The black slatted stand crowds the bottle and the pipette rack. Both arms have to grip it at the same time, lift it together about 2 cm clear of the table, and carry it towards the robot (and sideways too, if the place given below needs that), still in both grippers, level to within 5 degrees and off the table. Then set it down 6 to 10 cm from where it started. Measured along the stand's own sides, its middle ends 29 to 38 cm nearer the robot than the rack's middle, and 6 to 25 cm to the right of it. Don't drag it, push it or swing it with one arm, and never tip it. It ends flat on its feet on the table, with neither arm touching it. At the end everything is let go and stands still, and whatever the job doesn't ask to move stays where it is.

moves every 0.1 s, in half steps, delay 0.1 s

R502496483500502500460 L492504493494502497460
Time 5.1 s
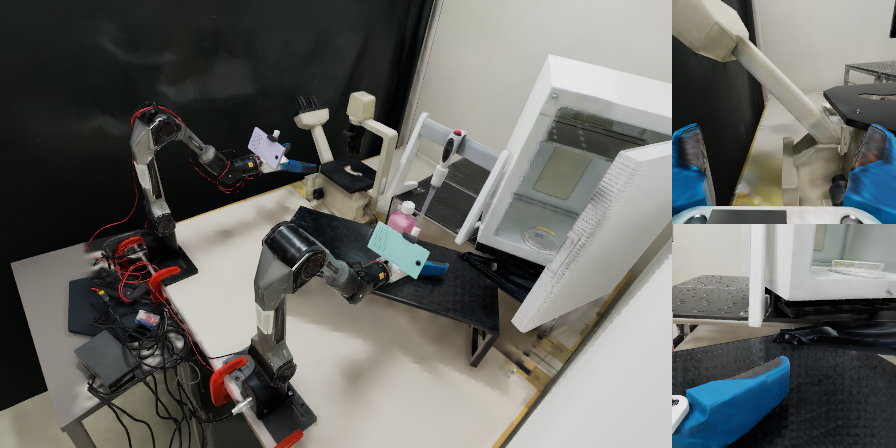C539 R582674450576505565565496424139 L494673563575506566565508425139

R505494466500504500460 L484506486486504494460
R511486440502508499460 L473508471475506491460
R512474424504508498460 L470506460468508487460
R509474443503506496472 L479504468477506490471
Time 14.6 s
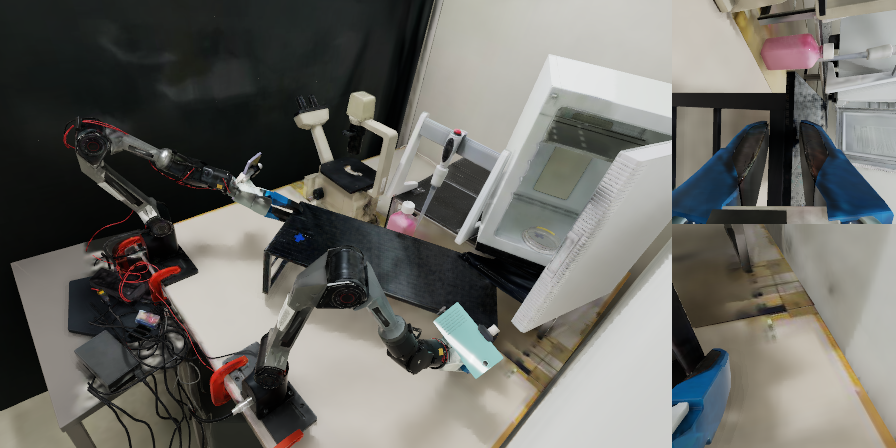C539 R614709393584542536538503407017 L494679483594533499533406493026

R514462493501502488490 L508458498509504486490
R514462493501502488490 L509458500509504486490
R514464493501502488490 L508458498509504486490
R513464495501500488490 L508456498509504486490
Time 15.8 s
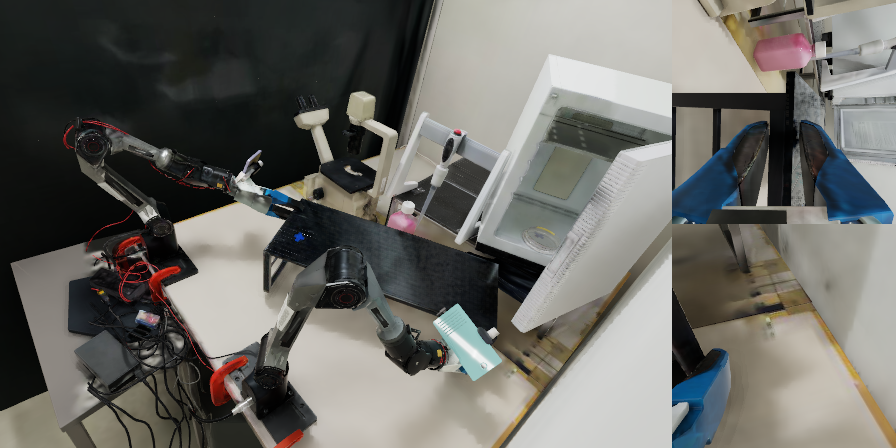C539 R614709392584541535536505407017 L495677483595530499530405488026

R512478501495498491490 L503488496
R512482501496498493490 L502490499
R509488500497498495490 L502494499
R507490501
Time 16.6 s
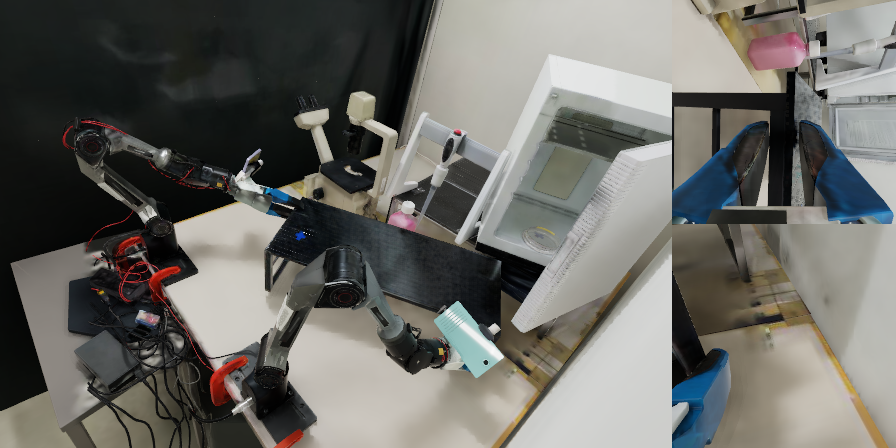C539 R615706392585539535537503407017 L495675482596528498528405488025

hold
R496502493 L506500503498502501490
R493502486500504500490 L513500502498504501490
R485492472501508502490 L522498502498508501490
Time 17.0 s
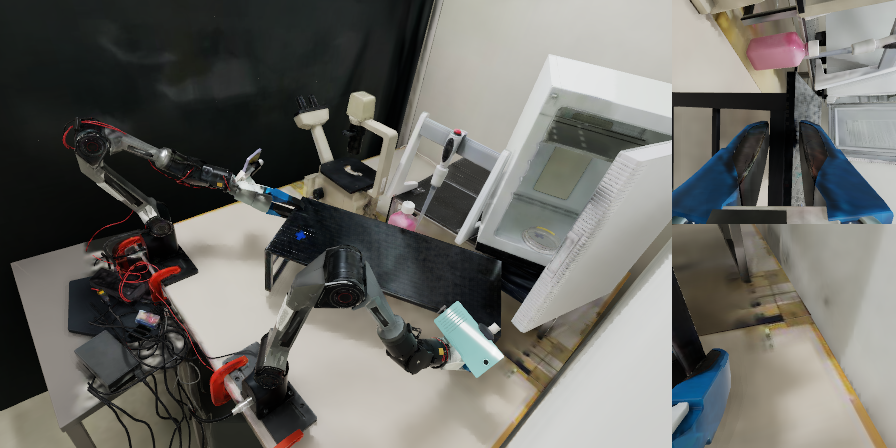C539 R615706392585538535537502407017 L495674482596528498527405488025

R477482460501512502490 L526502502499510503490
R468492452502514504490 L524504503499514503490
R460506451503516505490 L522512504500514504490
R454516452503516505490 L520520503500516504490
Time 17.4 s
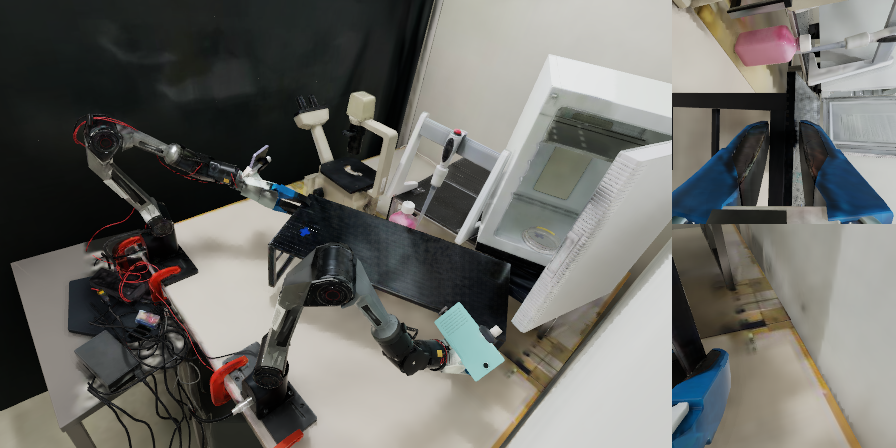C539 R614701385589536529531500405017 L500671482596526492525404487025

R452522453503514505490 L519522501500516504490
R455518454505514504490 L519522501500516504490
R456512455505514504490 L521518500500516504490
R456510460505514502490 L522516499500516504490
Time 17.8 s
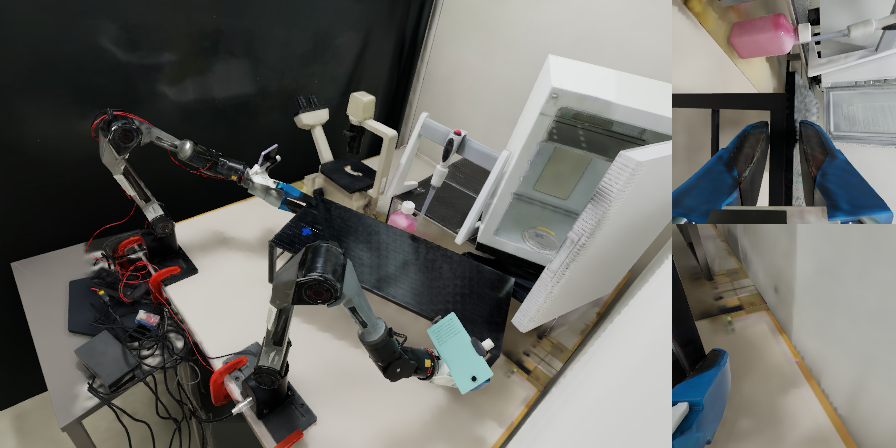C539 R608703375590538520522500402017 L504672483595526484524404486025

R456510460505514502490 L522516499500516504490
R454510461505514502490 L522518499500516504490
R453510462504514503490 L521520498500516504490
R453510462504514503490 L521520498500516504490
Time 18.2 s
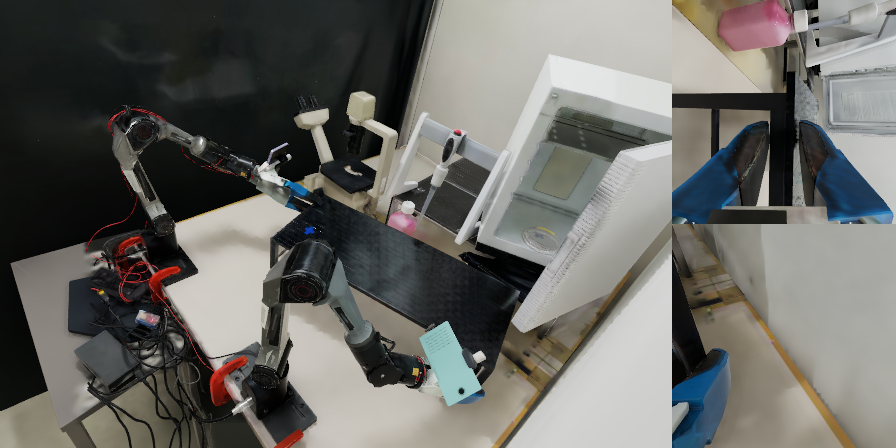C539 R602702366592538512513500401017 L508671483593526475522404483025

R454510464505514502490 L523520497500516504490
R452512464505514502490 L524520494500516504490
R452512464505514502490 L524520494500516504490
R455512470505512502490 L522522495500514504490
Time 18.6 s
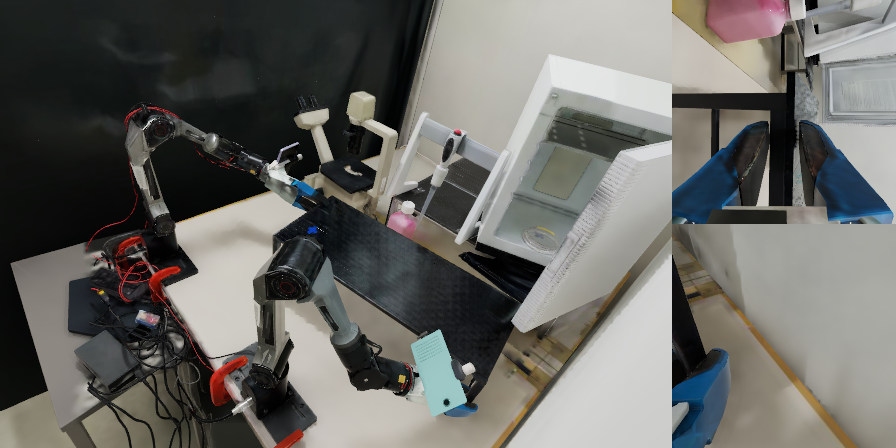C539 R596702357593538503503500400017 L513671483591526466521404481025

R459514474505510502490 L520524494500512504490
R467520486505508502490 L516530496500510504490
R474524493505506502490 L512534496500508504490
R481534503 L506546499
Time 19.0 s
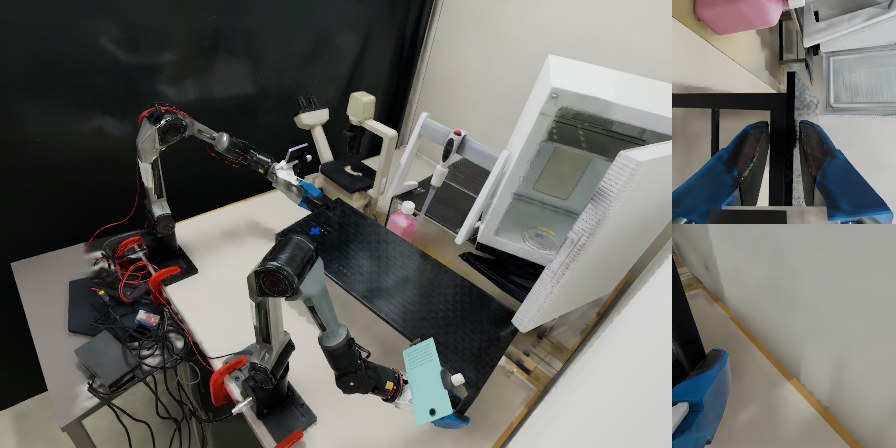C539 R590703351593538497496500400017 L517672482588526460519404480025

R487542509 L499554498
R492536515505498502490 L497548499
R491532516505496502490 L493548499500498504490
R490528519505496504490 L490548498498498505490
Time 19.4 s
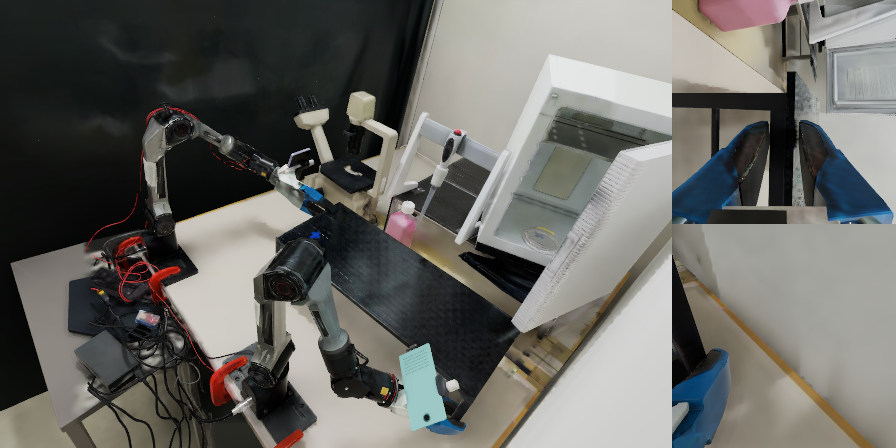C539 R589706350592538495495499400017 L517676482587526458520404480025

R488526520506496503490 L490548498499498507490
R486526521506496503490 L491548500499498507490
R487528523506496503490 L491546500501498506490
R487530523506496503490 L489548501501498506490
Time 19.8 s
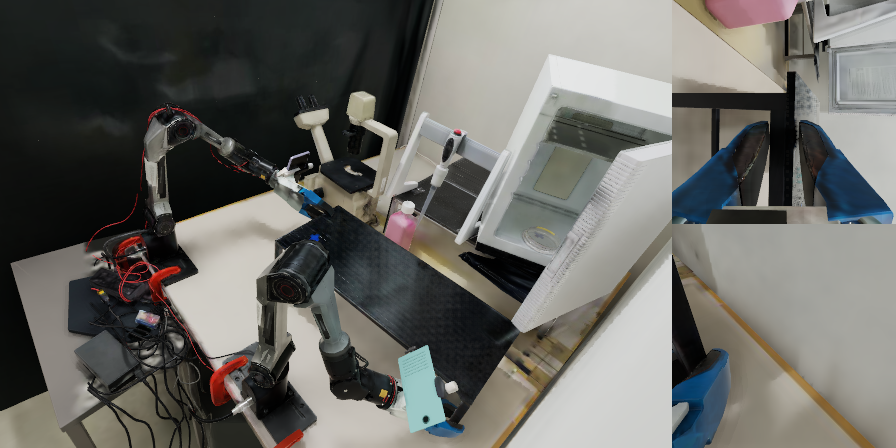C539 R589708349592538495495498400017 L517679481587527458520404481025

R486532525508496502490 L489550501
R485532526508496502490 L488548502
R486526525508496502490 L489544501
R486526525507496505490 L489540501501498506490
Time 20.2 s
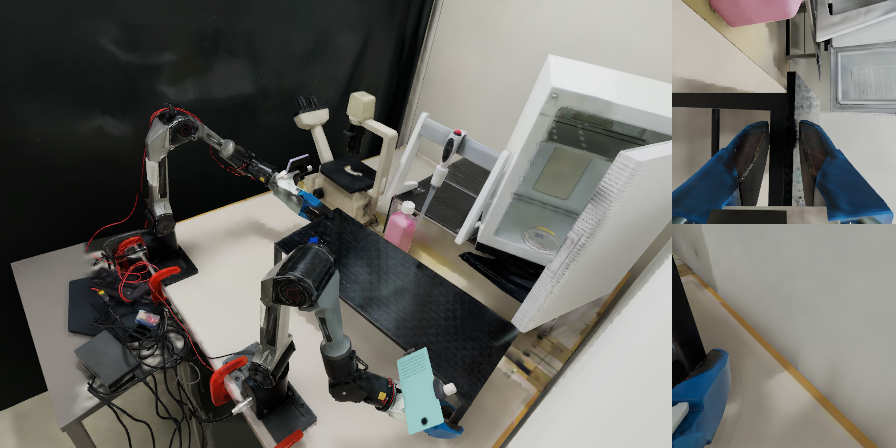C539 R589709349592538495495498400017 L516680481587526458520404481025

R484528525507498505490 L492540502501498506490
R484528525507498505490 L492538502501498506490
R485526526507496505490 L491538500501498506490
R485526524507496505490 L491536500502498508490
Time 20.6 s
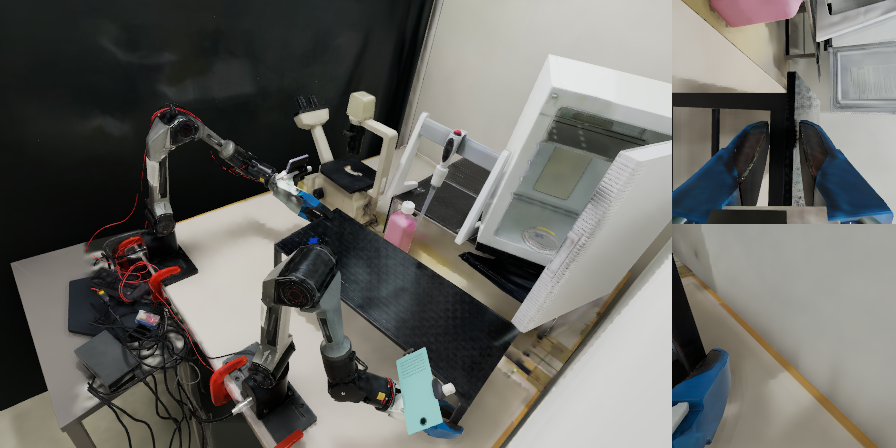C539 R589709349593537494495498400017 L516681481587526458519404481025

R486524521506496508490 L494534501502498508490
R487524518506498508490 L495530503502498508490
R488524515508498507490 L497528504501498506490
R488522515508498507490 L497526504503498505490
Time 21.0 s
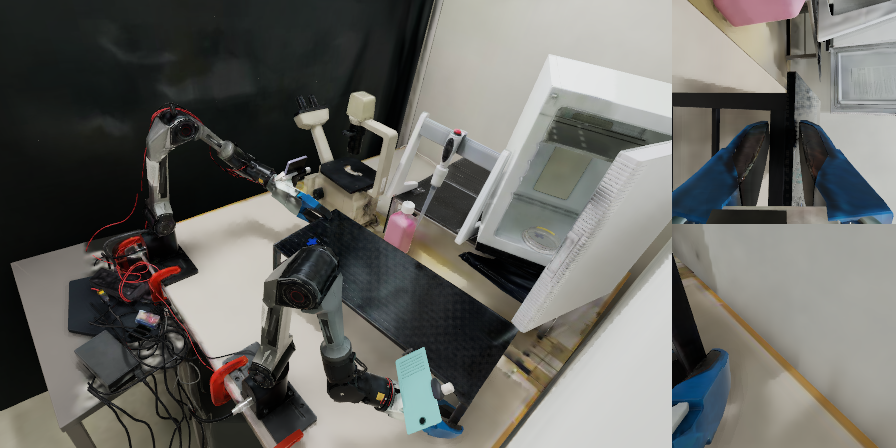C539 R589709349593536495495498400017 L515682481587526458520404482025

R489520513508500507490 L499522503503498505490
R489520513506500508490 L499518503
R489520513506500508490 L499518503
R488518511507500505540 L499516503505500504538
R489518510507500505540 L499516503505500504538
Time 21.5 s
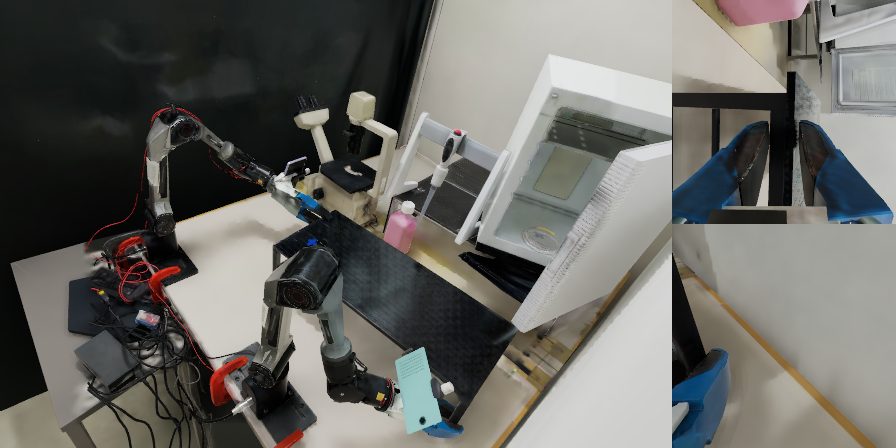C539 R589709349593536495496497400017 L515683481587526458520404483025

R489520508505500509537 L498510501499500503530
R485532492500504513517 L495512496489498508510
R484530486499504512500 L494512497487498509500
R489522488498504508500 L494512497487498509500
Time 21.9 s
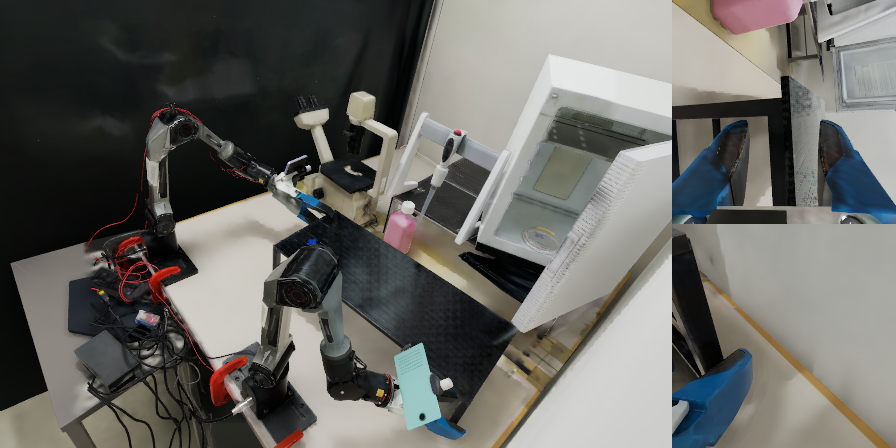C539 R589709353594535499498501400062 L516683482587527460518405476061

R494514489498504505500 L496510497490498507500
R495510491 L497510499494498506500
R486500494499498503500 L487506505499496503500
R477492499500494500500 L476500510502494504500
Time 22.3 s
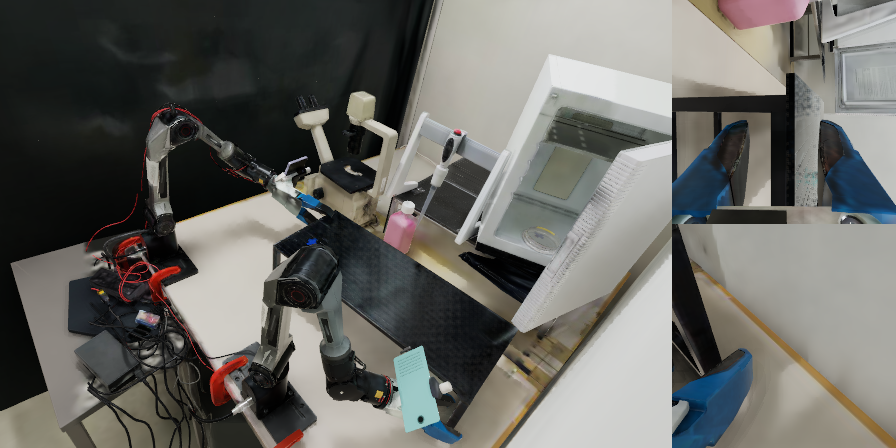C539 R588710352593538497497501400062 L516683482587527459521404480061

R459480504500490500500 L465488519507490501500
R450472508502486499500 L459478526510486502500
R462476509502488499500 L469480523509488500500
R465480512500488500500 L474482519507490501500
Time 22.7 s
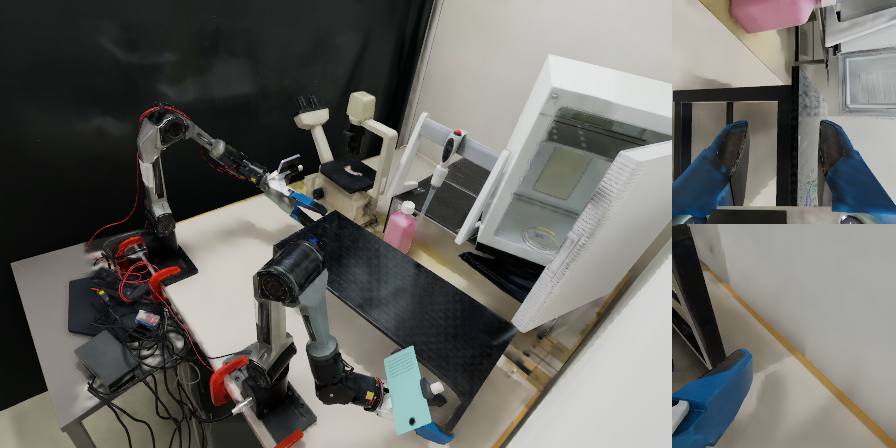C539 R581708351593538501501501400062 L510683483588530464524405478061

R467480511500490500500 L477484517507490501500
R467478506500492500500 L479484516506490499500
R472482508500492500500 L483484516506492499500
R479488507500494500500 L487488514504494500500
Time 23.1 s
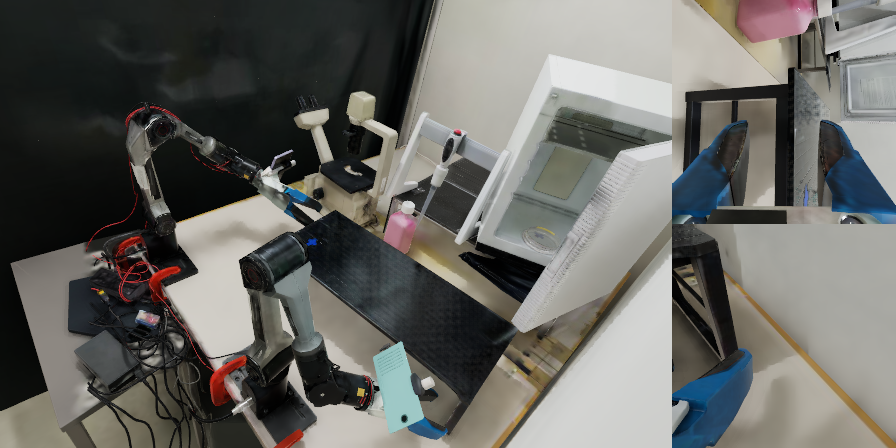C539 R576704352593537506506500400062 L506681485590532469525406477061

R485490506 L490488512504494500500
R485488506502496499500 L491490509504494500500
R487484505 L491490509504494500500
R488484507502494499500 L491490509504496500500
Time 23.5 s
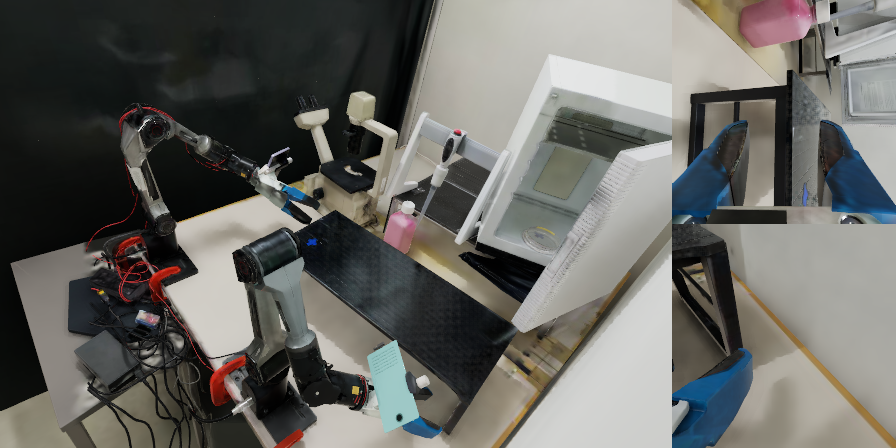C539 R573703352592538507507500400062 L505680486590533472526407476061

R489482508501494497500 L489488510504496498500
R494482506501494497500 L492490511
R500484504 L496492509
R503486501 L498494505
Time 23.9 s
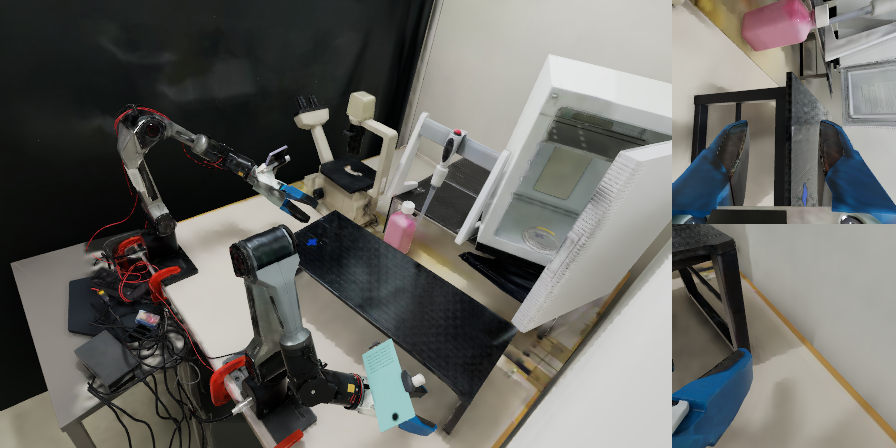C539 R571702353592539509509501400062 L503679487590533474527407475061

R506484499 L499492503
R507484496 L499492503
R508484498 L500494504
R506488499 L500496504
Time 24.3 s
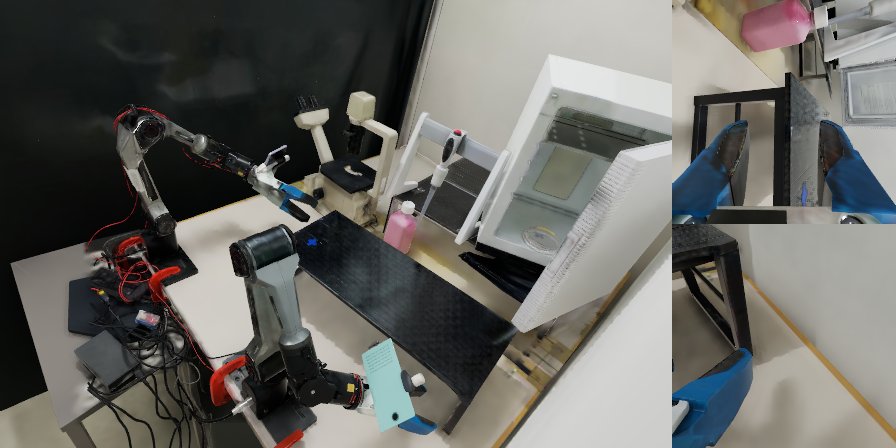C539 R570702353592539510510501401062 L503679487591533474527407475061

R504492498
R502496499
hold
hold
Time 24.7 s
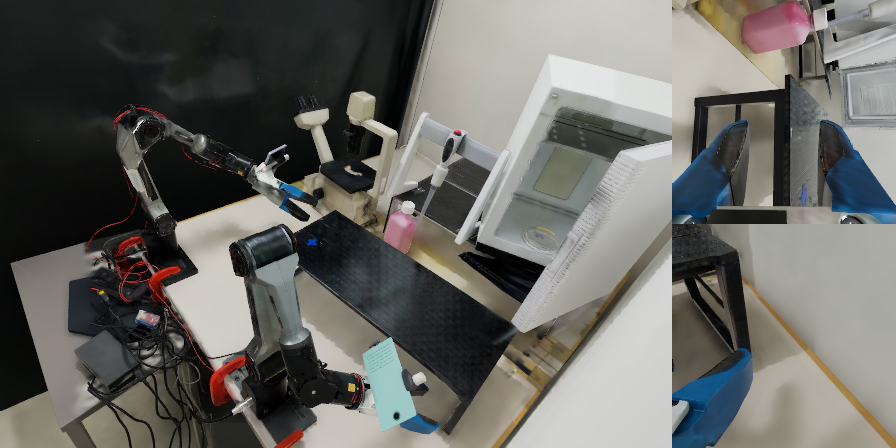C539 R571700353592538510511501401062 L503678488591533474527407475061

hold
hold
hold
hold
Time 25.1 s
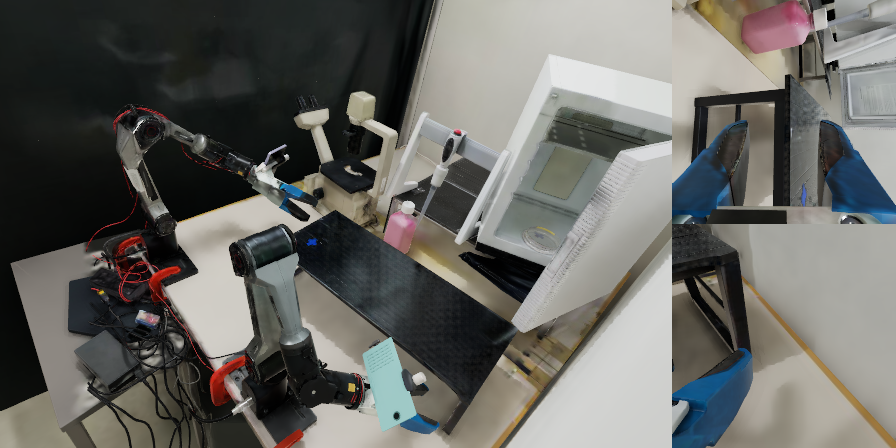C539 R571700353592537510511501401062 L503678488591533474527407475061

hold
hold
hold
hold
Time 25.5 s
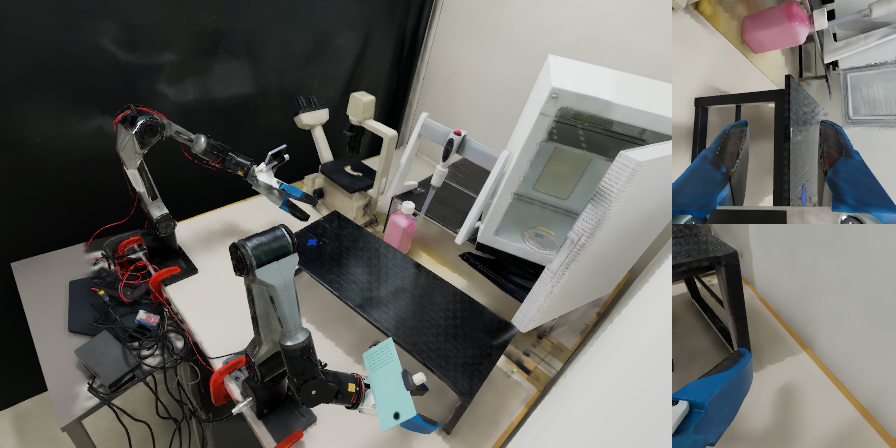C539 R571700353592537510511501401062 L503678488591533474527407475061

hold
hold
hold
hold
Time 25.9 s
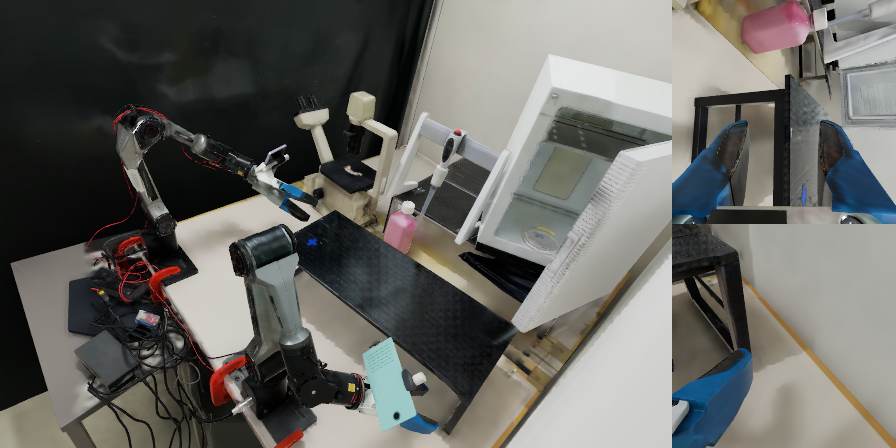C539 R571700353592537510511501401062 L503678488591533474527407475061

done
